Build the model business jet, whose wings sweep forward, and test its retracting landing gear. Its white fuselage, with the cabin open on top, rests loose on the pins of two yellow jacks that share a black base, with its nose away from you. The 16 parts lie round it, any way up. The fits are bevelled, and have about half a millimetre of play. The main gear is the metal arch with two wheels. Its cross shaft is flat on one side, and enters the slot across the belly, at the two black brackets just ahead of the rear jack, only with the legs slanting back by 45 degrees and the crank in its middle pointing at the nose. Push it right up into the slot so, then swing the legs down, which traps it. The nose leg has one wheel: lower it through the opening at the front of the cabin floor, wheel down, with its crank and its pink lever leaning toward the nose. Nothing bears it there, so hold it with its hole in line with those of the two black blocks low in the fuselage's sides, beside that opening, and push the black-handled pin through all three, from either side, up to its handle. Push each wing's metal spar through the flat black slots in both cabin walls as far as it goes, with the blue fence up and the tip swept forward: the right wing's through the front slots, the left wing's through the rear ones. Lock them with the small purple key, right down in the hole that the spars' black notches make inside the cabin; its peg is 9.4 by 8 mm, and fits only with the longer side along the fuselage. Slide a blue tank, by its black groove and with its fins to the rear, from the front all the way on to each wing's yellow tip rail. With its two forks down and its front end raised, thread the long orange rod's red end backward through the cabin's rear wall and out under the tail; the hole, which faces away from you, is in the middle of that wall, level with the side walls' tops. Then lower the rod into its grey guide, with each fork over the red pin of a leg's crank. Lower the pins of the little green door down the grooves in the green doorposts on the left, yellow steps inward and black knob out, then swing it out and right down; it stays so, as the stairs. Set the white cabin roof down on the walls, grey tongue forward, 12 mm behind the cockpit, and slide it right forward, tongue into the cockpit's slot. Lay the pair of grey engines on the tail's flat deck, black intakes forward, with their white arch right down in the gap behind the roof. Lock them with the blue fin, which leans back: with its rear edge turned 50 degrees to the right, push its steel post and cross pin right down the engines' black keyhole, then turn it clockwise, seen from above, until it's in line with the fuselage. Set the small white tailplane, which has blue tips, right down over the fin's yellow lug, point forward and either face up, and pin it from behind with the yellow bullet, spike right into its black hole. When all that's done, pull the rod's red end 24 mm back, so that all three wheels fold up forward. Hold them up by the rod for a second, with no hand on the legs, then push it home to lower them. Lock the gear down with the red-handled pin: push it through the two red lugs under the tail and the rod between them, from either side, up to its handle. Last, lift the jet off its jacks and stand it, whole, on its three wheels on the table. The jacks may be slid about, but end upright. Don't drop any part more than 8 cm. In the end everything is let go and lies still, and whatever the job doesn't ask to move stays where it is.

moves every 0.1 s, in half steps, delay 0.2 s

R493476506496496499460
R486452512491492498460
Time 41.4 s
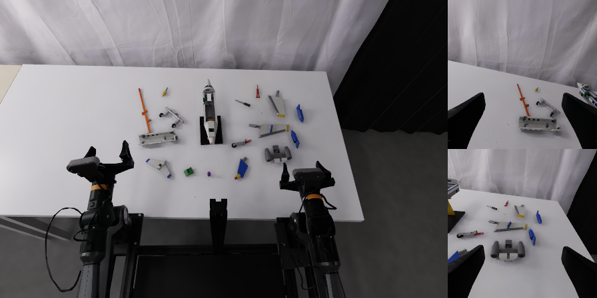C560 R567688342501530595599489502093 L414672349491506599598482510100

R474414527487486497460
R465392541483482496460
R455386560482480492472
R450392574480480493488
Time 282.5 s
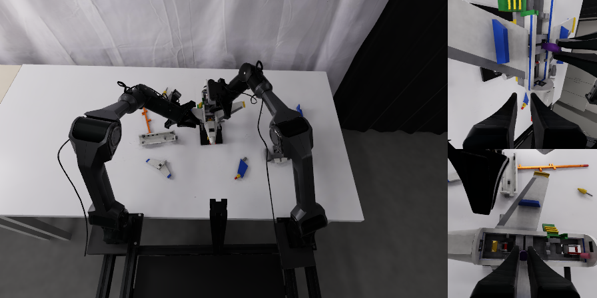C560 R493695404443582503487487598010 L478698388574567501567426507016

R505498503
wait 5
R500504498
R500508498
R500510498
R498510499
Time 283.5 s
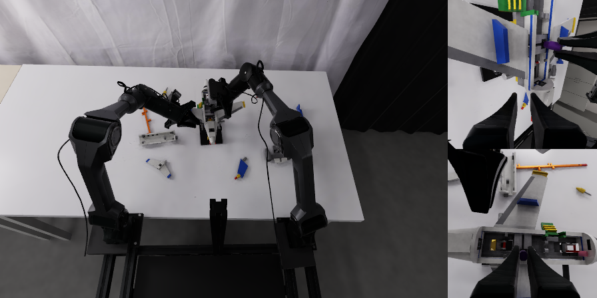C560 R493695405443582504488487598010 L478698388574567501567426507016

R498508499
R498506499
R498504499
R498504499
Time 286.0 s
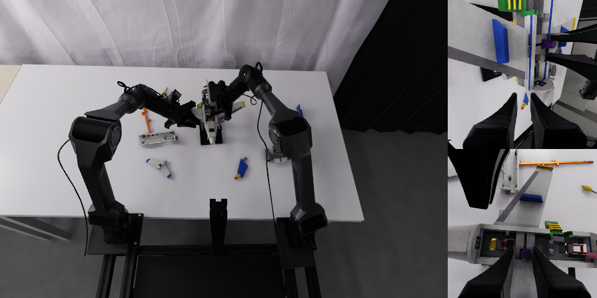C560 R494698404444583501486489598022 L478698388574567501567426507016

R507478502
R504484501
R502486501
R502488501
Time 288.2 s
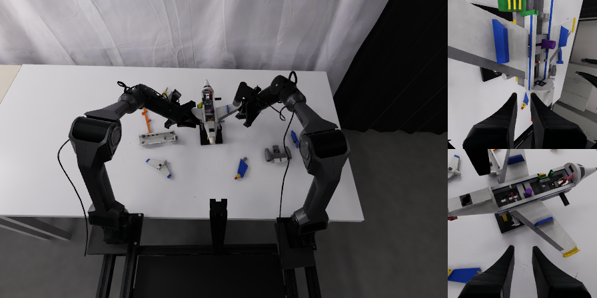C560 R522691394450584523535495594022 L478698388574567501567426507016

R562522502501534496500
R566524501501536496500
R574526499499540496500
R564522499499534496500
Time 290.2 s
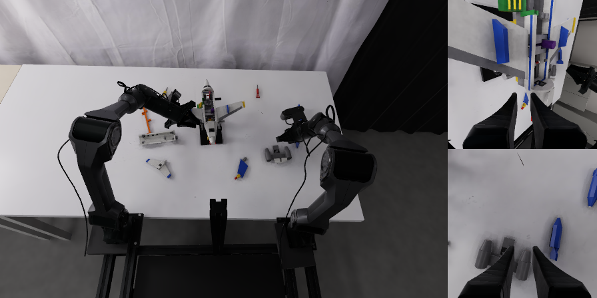C560 R570710381485591539596504529022 L478698388574567501567426507016

R543514500501520494500
R537514501501516494500
R533512502501514494500
R532512503501512494500
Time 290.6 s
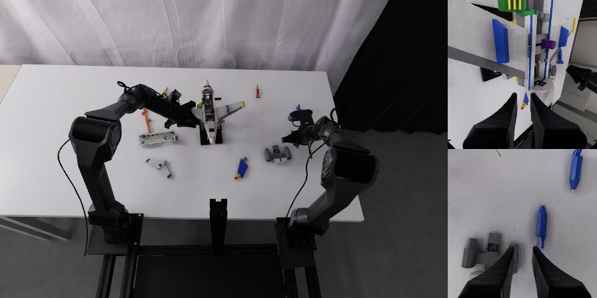C560 R575711380489591540598504519022 L478698388574567501567426507016

R530514503501512494500
R530514503501510496500
R529514501499510496500
R523514503499508496500
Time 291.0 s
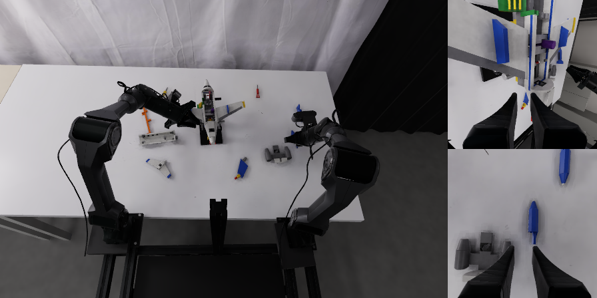C560 R578712379492591540599503514022 L478698388574567501567426507016

R517514504499504494500
R514512505
R512510505
R510510506
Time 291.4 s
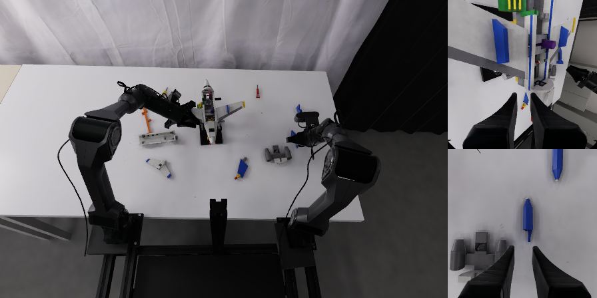C560 R580712379493592539599503511022 L478698388574567501567426507016

R510510508
R508508506
R505504505
hold
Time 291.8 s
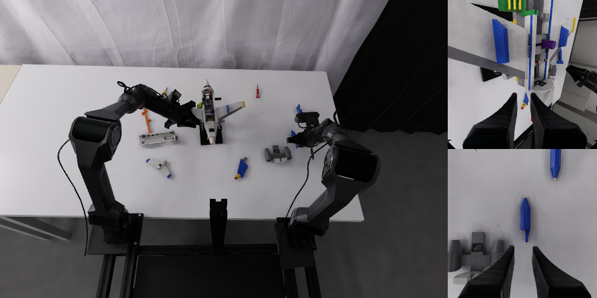C560 R581714379495592539599501510022 L478698388574567501567426507016

hold
hold
hold
R500512508
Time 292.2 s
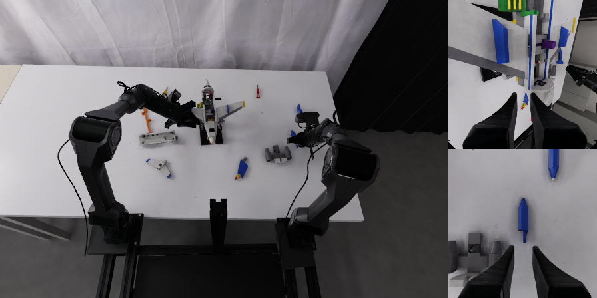C560 R581714379495592539599501510022 L478698388574567501567426507016

R499522515
R500526516500498500500
R497516515
R497510515
R497508515500500500500
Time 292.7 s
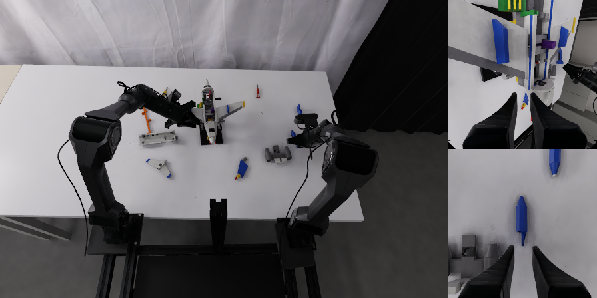C560 R582718381496592538599500511022 L478698388574567501567426507016

R497510515
R497512515
R499512513500498500500
R499512513
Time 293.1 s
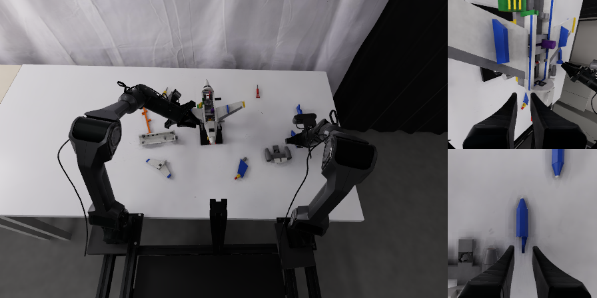C560 R581721382496593537599500511022 L478698388574567501567426507016

R498506511
R498500509
R498496507
R497496505
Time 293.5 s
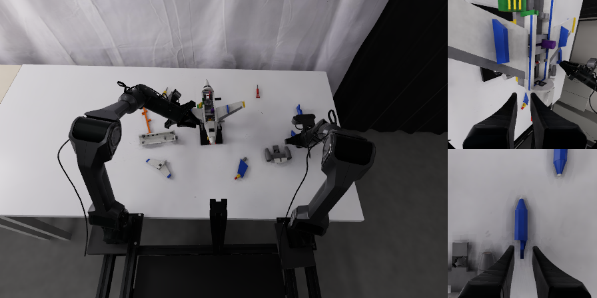C560 R582722383496593537599500511022 L478698388574567501567426507016

R497496505
R497496505
R499496502
hold
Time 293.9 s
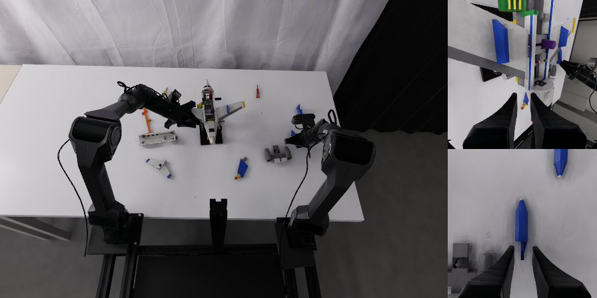C560 R581722384495593537599500512022 L478698388574567501567426507016

hold
hold
R500500500500500500477
R500500500500500500477
R500500500500500500489
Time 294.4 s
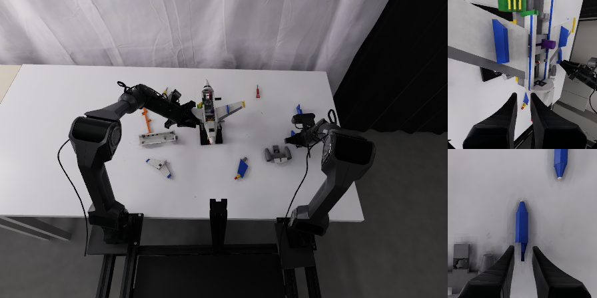C560 R581722384495593537599500512011 L478698388574567501567426507016

hold
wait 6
R498476500
R497454503
R474446519502502501497
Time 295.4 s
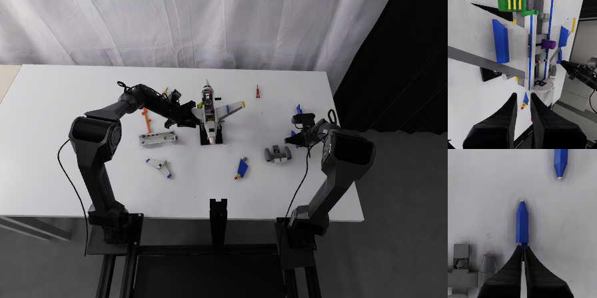C560 R581722384495593538599500512003 L478698388574567501567426507016

R454450532504500501497
R444462534
R441466537504502501497
R439468539504502501497
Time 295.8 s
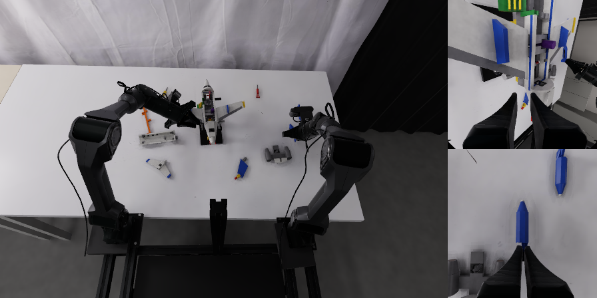C560 R574713390495591540599501512003 L478698388574567501567426507016

R437470544504502501497
R456482529
R456486529500502500497
R452486532500502500497
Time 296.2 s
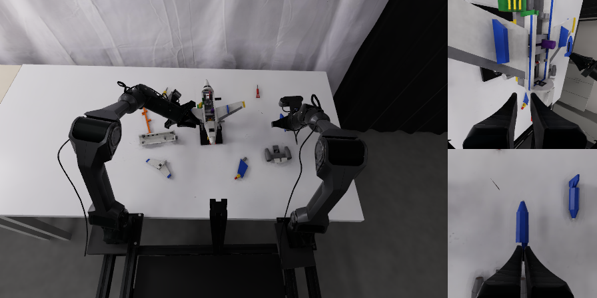C560 R565708397494589545599501512003 L478698388574567501567426507016

R442482541502504500497
R458488529
R458488529500502498497
R453486534500502498497
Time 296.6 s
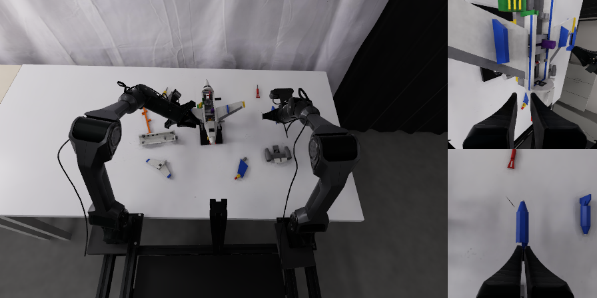C560 R555705404494588547599501511003 L478698388574567501567426507016

R444480542502502500497
R458486531
R458486531502502500497
R453486534501504498497
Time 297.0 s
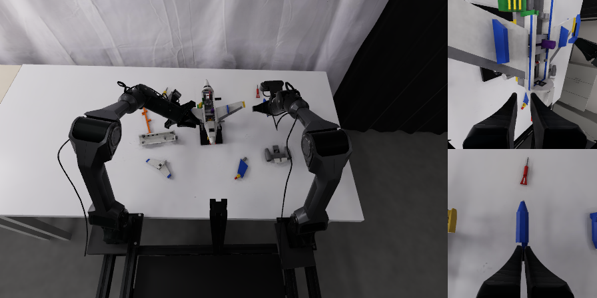C560 R547702410493587549599501511003 L478698388574567501567426507016

R447480544501504498497
R458486531
R465488525501502498497
R468492520
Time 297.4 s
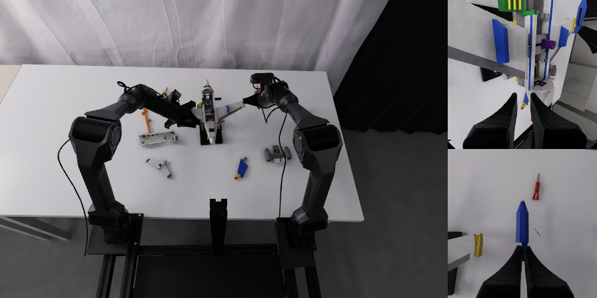C560 R537698417493585551599502511003 L478698388574567501567426507016

R468492522501504498497
R469494518
R482498511
R488504501
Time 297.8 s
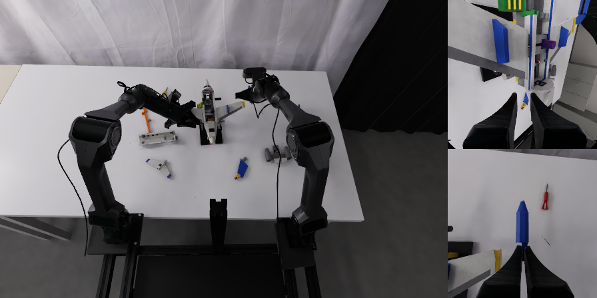C560 R531697421493585553600502510003 L478698388574567501567426507016

R490508494
R492510492
R492510492
R491512490
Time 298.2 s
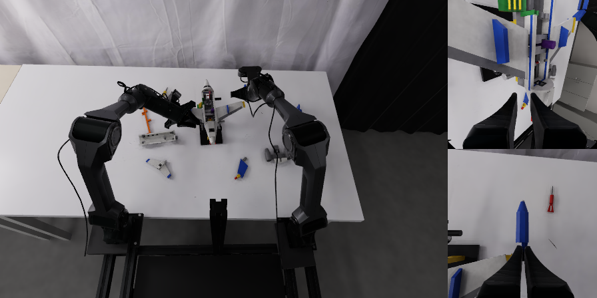C560 R528697421494585553600502509003 L478698388574567501567426507016

R493514489
R495514489
R501510494
R503508497
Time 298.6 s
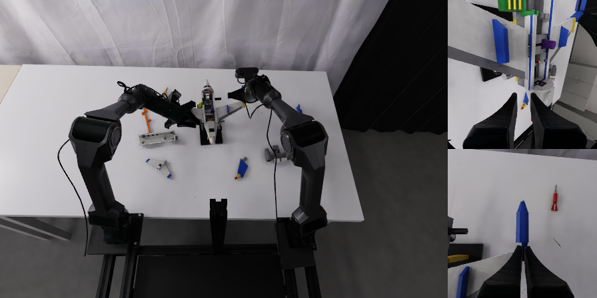C560 R526697420494585553600502509003 L478698388574567501567426507016

R505506497
R505506497
R505508497
R506506499
R506504499
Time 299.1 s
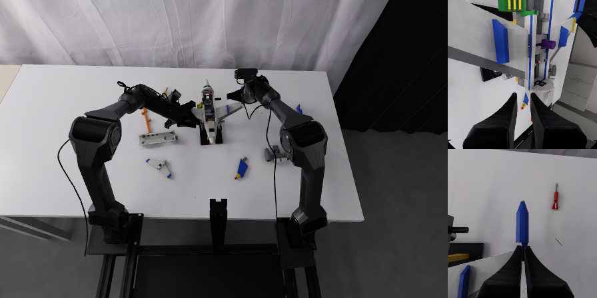C560 R526698419494585552600501509003 L478698388574567501567426507016

R504502499
hold
hold
hold
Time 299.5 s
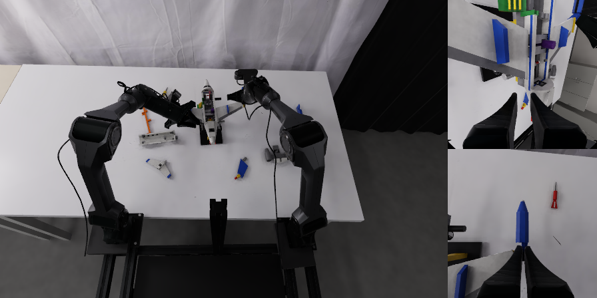C560 R526698419495585552600500509003 L478698388574567501567426507016

hold
R501502494
R502504489
R500502490
R497492497
R496488499
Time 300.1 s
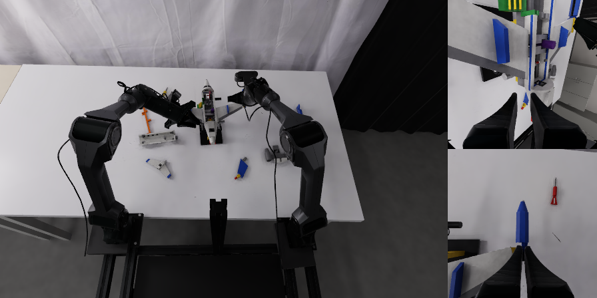C560 R527701418496586551600499508003 L478698388574567501567426507016

R496488499
R494486501
R494484501
R494486501
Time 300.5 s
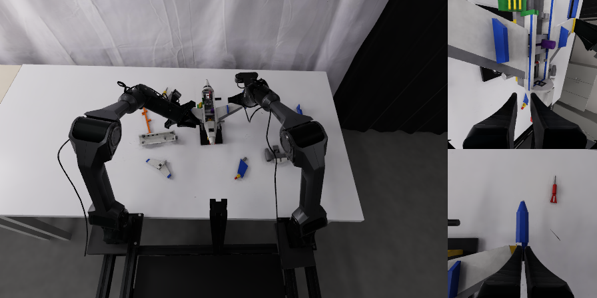C560 R527701417496586551600499508003 L478698388574567501567426507016

R496490501
R496494501
hold
hold
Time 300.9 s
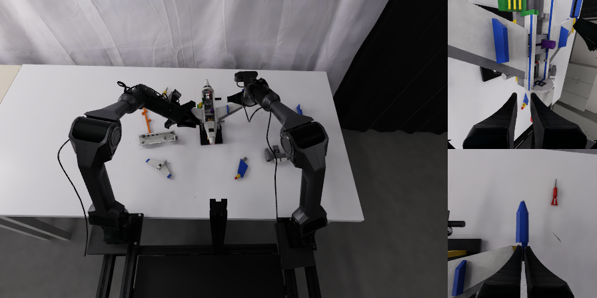C560 R526699418495585552600500509003 L478698388574567501567426507016

hold
R502502501
R504502499498504499497
R502502500
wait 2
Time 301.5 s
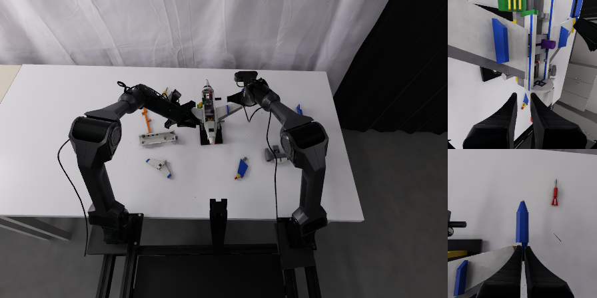C560 R526699418496585552600500508003 L478698388574567501567426507016

hold
hold
hold
R500504500
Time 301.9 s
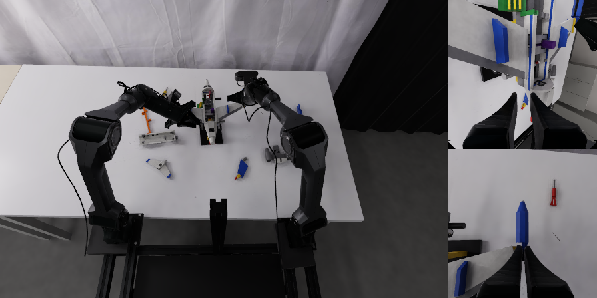C560 R526698418496585552600500507003 L478698388574567501567426507016

R500504500
hold
hold
hold
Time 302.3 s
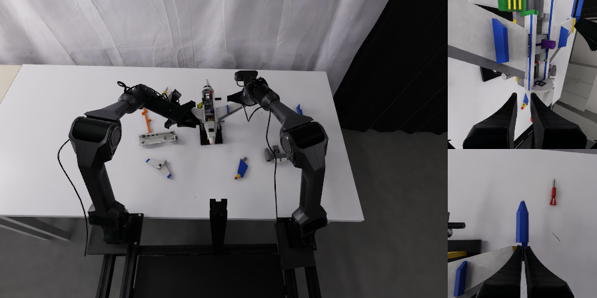C560 R526699418497586552600500507003 L478698388574567501567426507016

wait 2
R501500496
R502500491
R501500487
R503500485
R501494485
R500494484
R498494484
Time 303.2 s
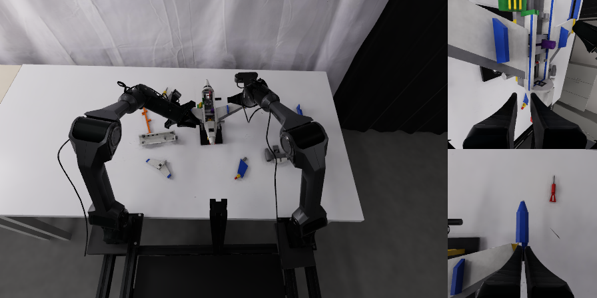C560 R527700416497586551600499507003 L478698388574567501567426507016

R500496482
R501498485
R500496490
R499496494
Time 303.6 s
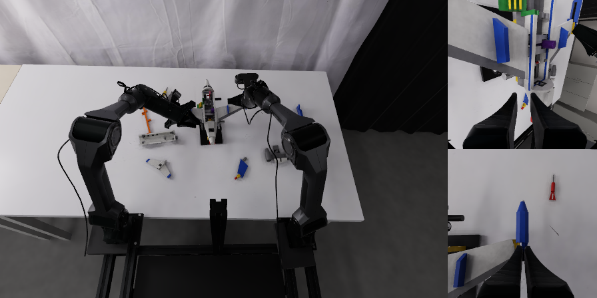C560 R527699414497586551600499507003 L478698388574567501567426507016

R499496496
R499496496
R499496496
R500496498
hold
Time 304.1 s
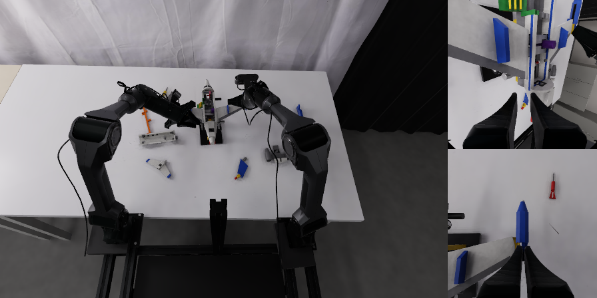C560 R527699414497586551600499507003 L478698388574567501567426507016

hold
hold
R501500494500500502509
R500500490
R501500485
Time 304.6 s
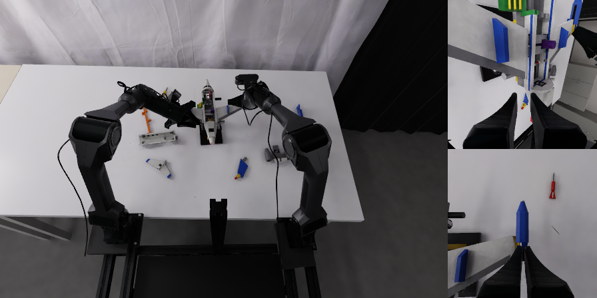C560 R527699413497586552600499507003 L478698388574567501567426507016

R500500484
R502500483
R502500483
R501500485500502500500
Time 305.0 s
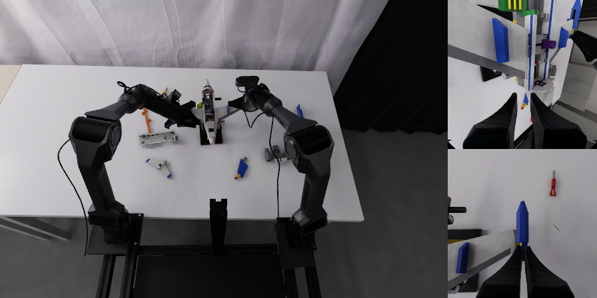C560 R527699410496586551600500507004 L478698388574567501567426507016

R501500485
R503500485
R503500485500502500500
R502500489
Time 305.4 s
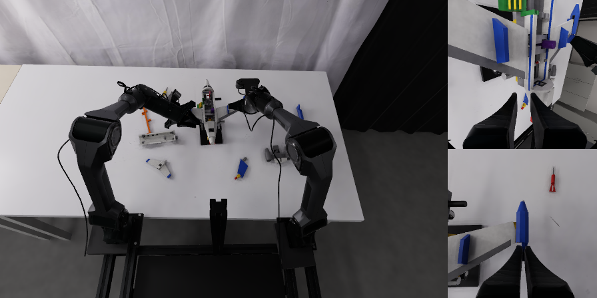C560 R527699407497586551600500506004 L478698388574567501567426507016

R501500496
hold
hold
hold
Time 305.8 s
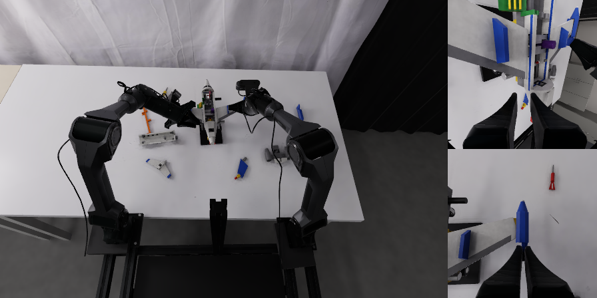C560 R527699407497586552600500506004 L478698388574567501567426507016

R501500498498502500514
R501500498498500500514
R501500498498500499509
hold
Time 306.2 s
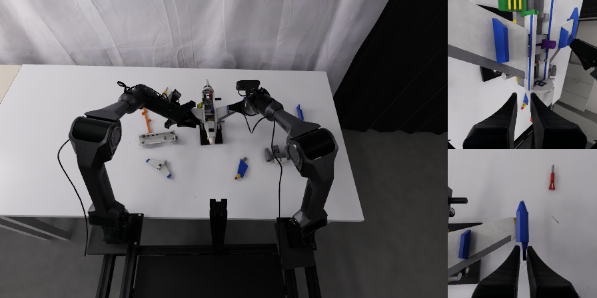C560 R527699407497586552600500506016 L478698388574567501567426507016

hold
hold
R499482496
R499466488
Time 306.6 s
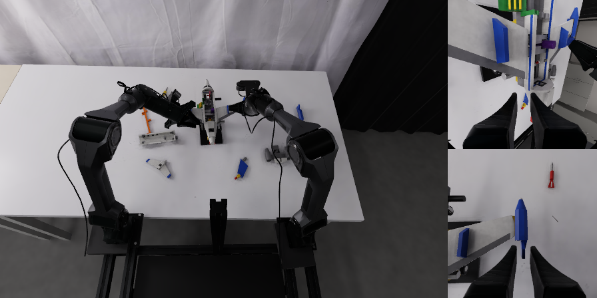C560 R528699406497586551600500506017 L478698388574567501567426507016

R500454482
R499448480
R499464486
R497482495
